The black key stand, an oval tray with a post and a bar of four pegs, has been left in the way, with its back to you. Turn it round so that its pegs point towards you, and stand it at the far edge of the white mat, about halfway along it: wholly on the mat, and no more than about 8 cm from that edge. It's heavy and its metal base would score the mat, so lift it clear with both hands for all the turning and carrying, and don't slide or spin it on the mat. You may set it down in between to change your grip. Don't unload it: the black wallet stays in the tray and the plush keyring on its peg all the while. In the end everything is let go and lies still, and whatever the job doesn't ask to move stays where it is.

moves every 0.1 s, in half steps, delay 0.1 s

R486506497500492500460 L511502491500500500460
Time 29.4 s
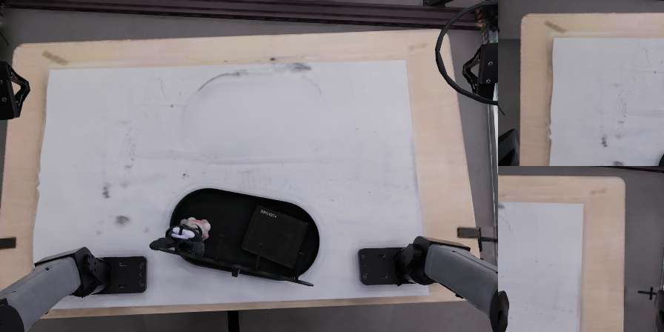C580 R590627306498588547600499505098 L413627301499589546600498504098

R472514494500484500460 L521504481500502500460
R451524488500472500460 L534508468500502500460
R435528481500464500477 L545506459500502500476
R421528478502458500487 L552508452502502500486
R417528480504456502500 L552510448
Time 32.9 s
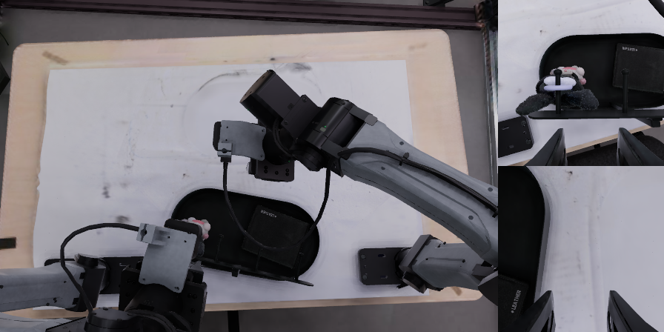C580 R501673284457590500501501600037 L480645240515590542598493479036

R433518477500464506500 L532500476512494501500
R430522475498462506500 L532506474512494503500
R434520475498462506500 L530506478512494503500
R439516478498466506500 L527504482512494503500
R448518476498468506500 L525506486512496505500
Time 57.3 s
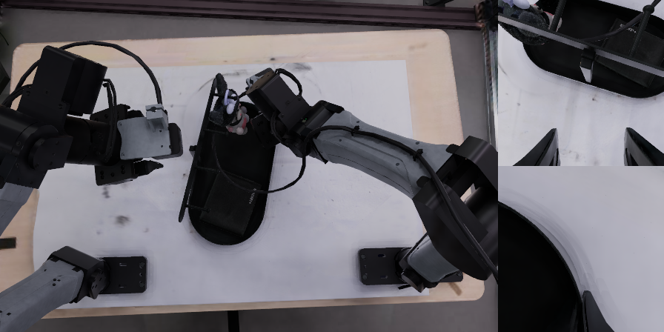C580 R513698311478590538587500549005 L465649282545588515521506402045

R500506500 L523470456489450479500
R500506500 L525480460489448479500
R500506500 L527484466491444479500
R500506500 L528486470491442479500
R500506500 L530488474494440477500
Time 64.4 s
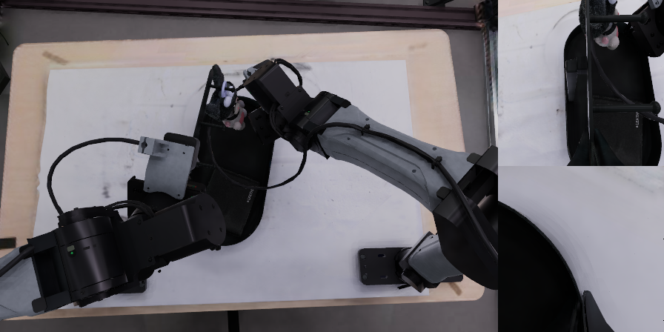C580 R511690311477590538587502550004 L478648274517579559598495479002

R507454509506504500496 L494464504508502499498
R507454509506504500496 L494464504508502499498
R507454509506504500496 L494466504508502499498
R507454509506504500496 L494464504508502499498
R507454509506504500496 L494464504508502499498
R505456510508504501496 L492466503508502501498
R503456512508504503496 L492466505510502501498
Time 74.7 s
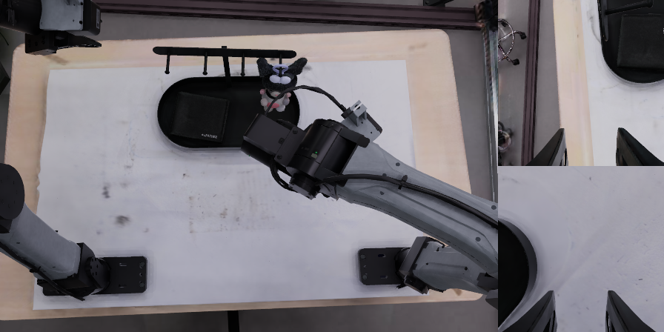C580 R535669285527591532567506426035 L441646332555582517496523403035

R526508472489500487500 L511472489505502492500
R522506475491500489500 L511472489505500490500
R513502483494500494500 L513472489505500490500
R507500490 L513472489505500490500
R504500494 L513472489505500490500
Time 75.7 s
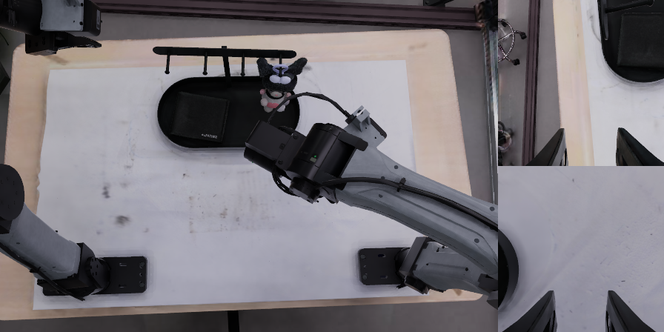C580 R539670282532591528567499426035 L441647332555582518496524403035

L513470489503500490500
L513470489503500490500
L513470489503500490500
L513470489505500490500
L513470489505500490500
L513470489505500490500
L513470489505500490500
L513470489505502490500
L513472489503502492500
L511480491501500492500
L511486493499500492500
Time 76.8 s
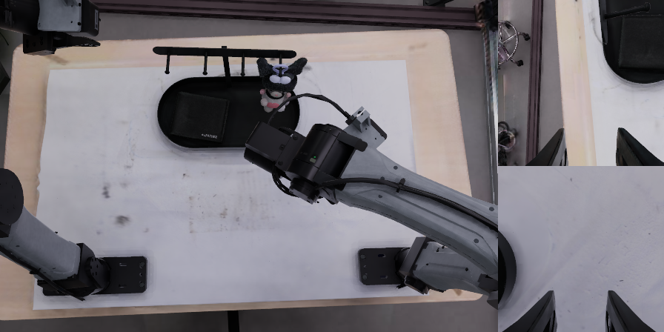C580 R539670282532591528567499426035 L442645331555581519496525403035

L510486495501500492500
L511486493501500492500
L510486495499500492500
L510486495499500492500
L510488495499500492500
L510488495499500492500
L510488495499500492500
L510488495499500492500
L510488495499500492500
L508488495498500494500
L506490496
L504492498
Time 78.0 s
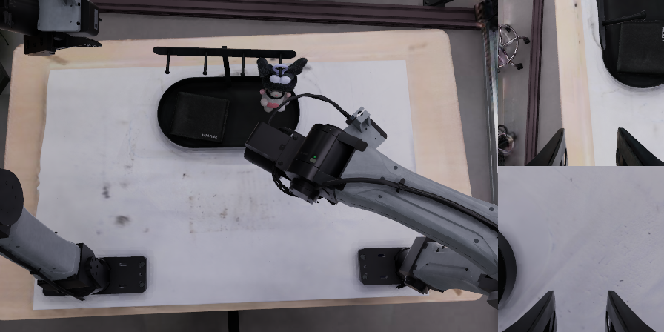C580 R539670282532591528567499426035 L443644330557580518496525403035

L502494500
L502494500
L502494500
L502494500
L502494500
L500494500
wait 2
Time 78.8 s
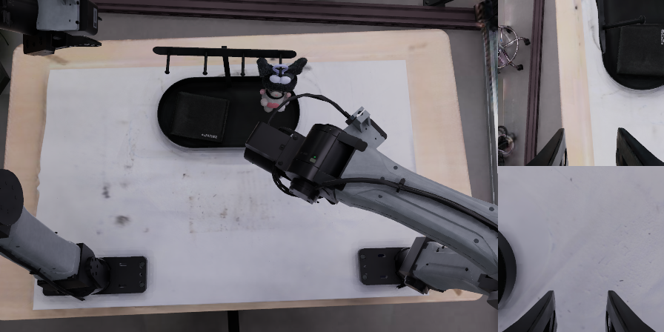C580 R539670282532591528567499426035 L443643330558579519497525403035

hold
hold
hold
hold
hold
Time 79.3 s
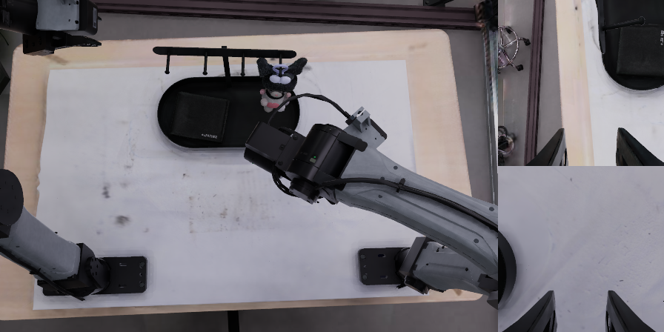C580 R539670282532591528567499426035 L443643330558579519497525403035

hold
hold
hold
hold
hold
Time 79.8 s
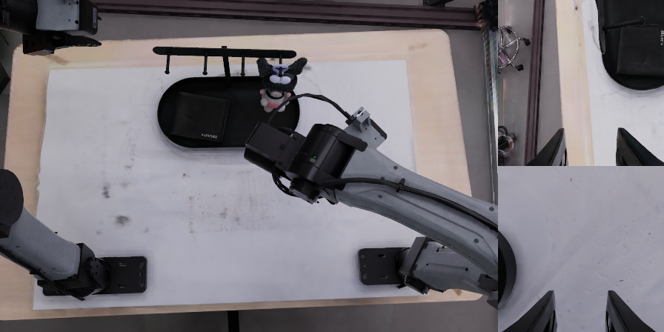C580 R539670282532591528567499426035 L443643330558579519497525403035

hold
hold
hold
hold
hold
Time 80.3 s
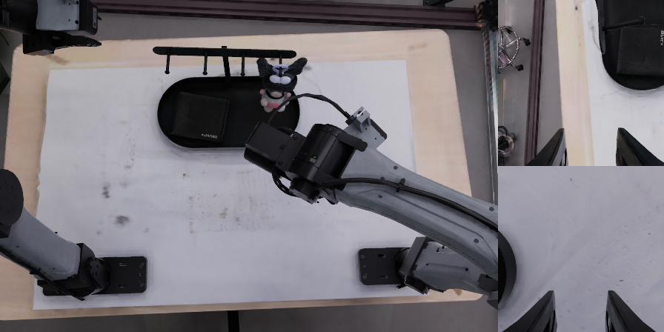C580 R539670282532591528567499426035 L443643330558579519497525403035

done
